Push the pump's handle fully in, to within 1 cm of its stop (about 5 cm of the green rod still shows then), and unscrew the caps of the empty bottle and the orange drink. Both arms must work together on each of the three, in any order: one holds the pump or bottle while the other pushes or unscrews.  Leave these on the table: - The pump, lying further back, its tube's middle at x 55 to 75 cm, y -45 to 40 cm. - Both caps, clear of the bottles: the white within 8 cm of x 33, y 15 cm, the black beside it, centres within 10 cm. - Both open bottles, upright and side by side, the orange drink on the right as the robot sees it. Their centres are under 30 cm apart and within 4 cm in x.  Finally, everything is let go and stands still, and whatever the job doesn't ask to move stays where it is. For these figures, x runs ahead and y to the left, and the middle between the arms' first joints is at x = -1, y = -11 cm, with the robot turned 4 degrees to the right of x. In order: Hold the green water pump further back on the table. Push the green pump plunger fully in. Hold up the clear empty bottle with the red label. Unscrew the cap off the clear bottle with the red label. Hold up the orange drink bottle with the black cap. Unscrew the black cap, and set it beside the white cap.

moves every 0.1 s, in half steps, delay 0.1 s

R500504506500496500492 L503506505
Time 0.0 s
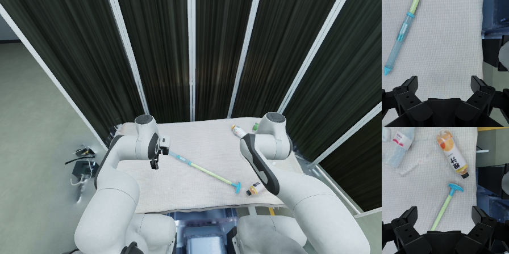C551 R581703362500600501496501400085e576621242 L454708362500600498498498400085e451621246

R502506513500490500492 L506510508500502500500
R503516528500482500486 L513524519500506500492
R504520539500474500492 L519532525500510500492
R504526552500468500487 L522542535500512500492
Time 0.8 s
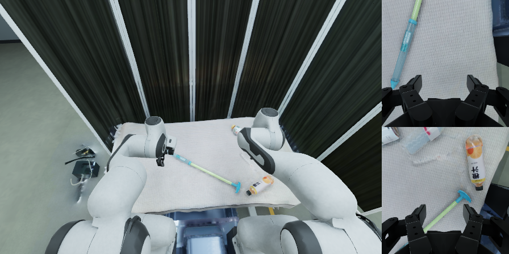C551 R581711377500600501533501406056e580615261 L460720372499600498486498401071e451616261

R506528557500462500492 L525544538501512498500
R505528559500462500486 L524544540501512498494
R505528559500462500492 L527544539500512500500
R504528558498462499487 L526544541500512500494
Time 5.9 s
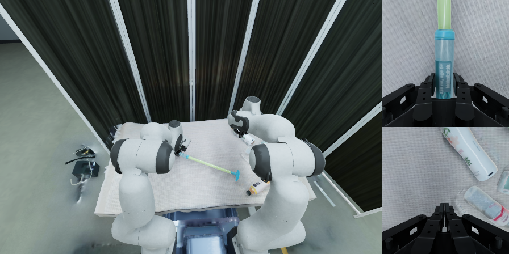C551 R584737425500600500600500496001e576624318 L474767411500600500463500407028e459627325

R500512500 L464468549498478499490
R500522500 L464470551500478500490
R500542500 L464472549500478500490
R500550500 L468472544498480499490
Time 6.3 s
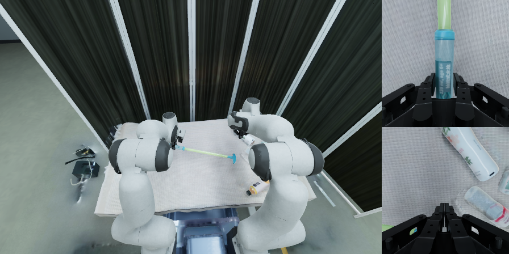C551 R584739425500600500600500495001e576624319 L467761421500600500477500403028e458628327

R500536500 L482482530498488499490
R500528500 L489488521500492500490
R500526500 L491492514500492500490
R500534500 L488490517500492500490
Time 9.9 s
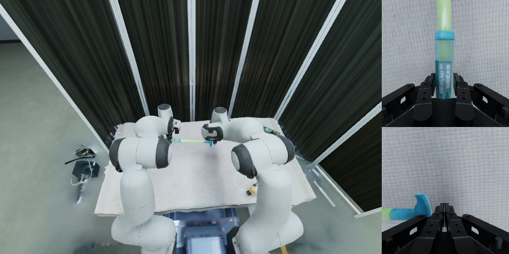C551 R539758427500600501600500496001e563632329 L460755431500600499493499400028e456630330

R430502502
R432500502
R432500502
R437500504
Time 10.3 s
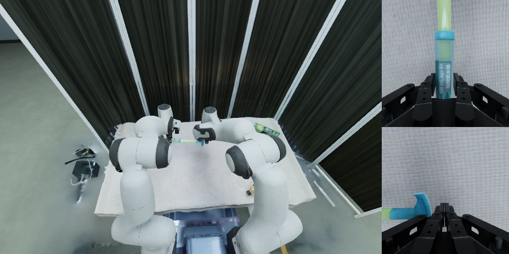C551 R526758427500600500600501496001e559635330 L460755431500600499493499400028e456630330

R442500504
R455500502
R464500500
R483500501
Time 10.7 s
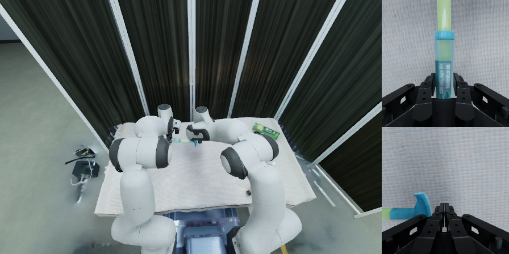C551 R513758428500600500600500496001e554638332 L460755431500600499493499400028e456630330

R496500501
R516498497500500500514
R533496496500498500505
R556492491500494500511 L497512501
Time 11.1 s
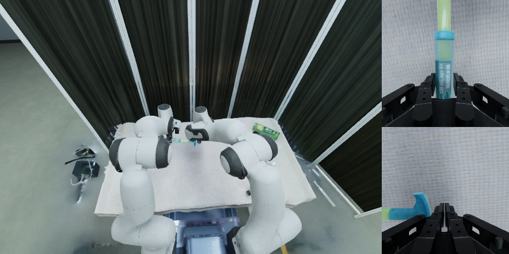C551 R514758428500600500600500496008e555638332 L460755431500600499493499400028e456631330

R563490488500492500500 L496524501
R566492485500488500514 L496548501
R565496482500484500508 L497560501
R565496482500484500515 L497564501
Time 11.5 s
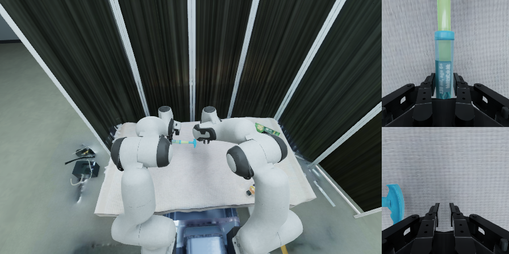C551 R528756426500600500600500504020e560633329 L460761431500600499493499400028e457633333

R567496483500484500509 L497562503
R567494483501484498515 L497550503
R567496483501484498508 L499542504
R567496483500484500514 L499526504502500501530
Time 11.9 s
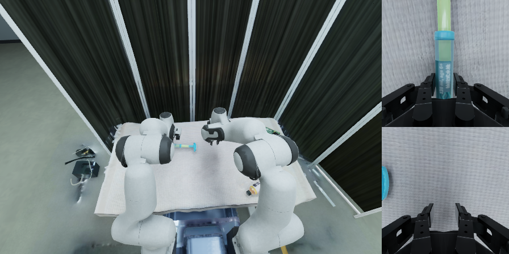C551 R542756423500600500599500516037e566630326 L460773431500600499493499400028e457638338

R567496483500484500508 L499518504502500501530
R567494483500484500515 L497510501500500500530
R565494482500482500509 L496506499500500500521
R567496483500484500515 L497504501500500500512
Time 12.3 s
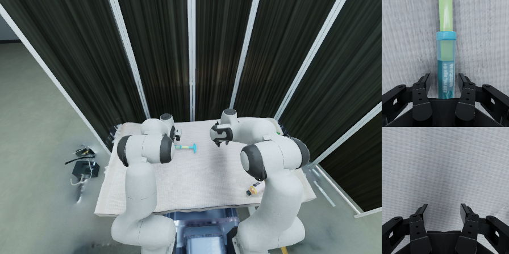C551 R556755419500600499596500528054e571627323 L460775431500600500494500400050e457639340

R569496483502484501508 L497504501
R565496482502484501514 L498494499
R563494481500484500508 L498484499
R565496482500484500515 L498462499
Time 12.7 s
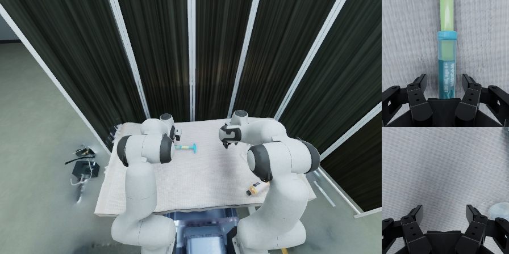C551 R571754416500600500592500540071e575624320 L460775431500600500494500400058e457639339

R568496485500484500509 L497448497
R569496483500484500509 L497440497
R567494483500484500500 L495438496
R565494482500484500500 L497450497
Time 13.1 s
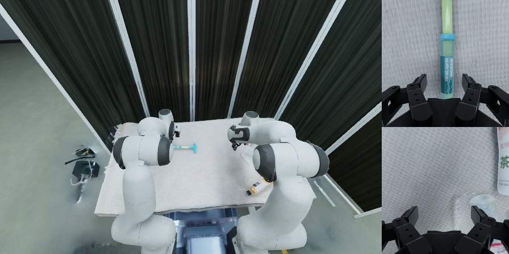C551 R586754413500600500586500551084e580623317 L460763432501600500494500400058e457634334

R565496482500484500500 L495460496
R565496484500484500500 L497482497
R565496484500484500500 L497492497
R566494485500484500500 L497498497
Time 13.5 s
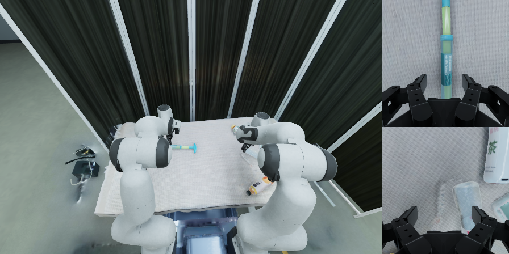C551 R600753410500600500579500561085e583622315 L460756431501600500493500400058e456631330

R567496483500484500500 L496500499
R563496483500484500500 L496500499
R556496485500486500500 L496500499
R537496489500490500500 L496502499
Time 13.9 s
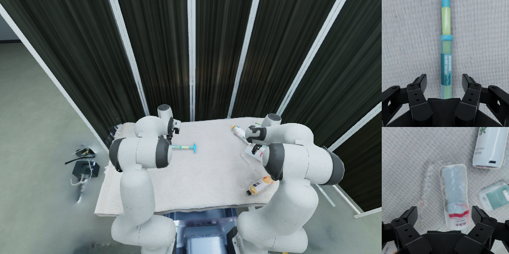C551 R614753406500600500571500570085e587622314 L460756431501600500493500400058e456631330

R530496493499492502500 L496502499
R525496494497494501500
R528498493498494499500
R523500495
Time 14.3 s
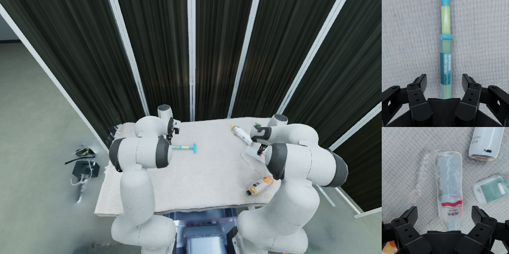C551 R621752405500600500567500574085e588622314 L460756431500600500493500400058e456631330

R516500497500496500500
R516498497
R516498497500496500500
R514500496
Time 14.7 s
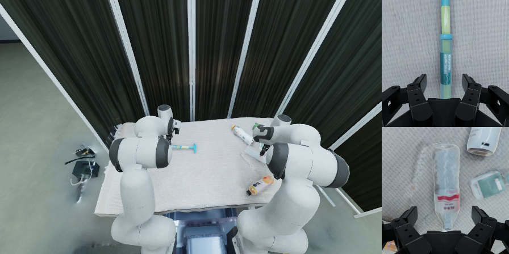C551 R624752404500600500565500576085e589622314 L460756431500600500493500400058e456631330

R514500496500498500500
R510500497
R504500499
R502500501
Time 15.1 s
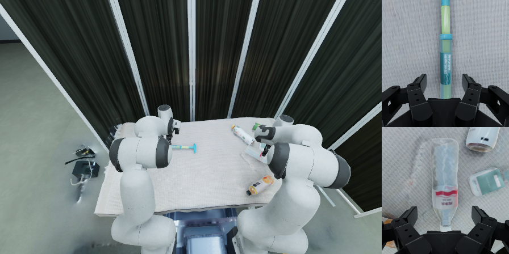C551 R626752403500600500564500577085e590622314 L460756431500600500493500400058e456631330

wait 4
R502520501
R502540501498498499500
R504564501
R506568502
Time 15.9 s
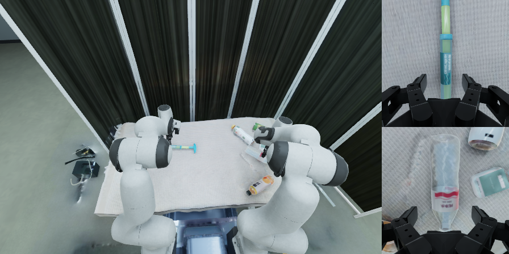C551 R627758403500600499563501578085e591624317 L460756431500600500493500400058e456631330

R504558501
R501548503
R499540502
R499540502
